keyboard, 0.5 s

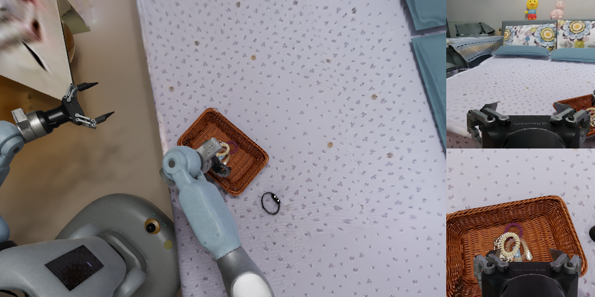R -1 1076 115, 35 92 16, 58 -9 -81, 90. L -353 918 282, 83 29 48, 50 0 -86, 104. Camera 1166, 0 99 13, 100 0 0

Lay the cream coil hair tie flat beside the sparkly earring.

R> a9 f2 w9 k1 j1
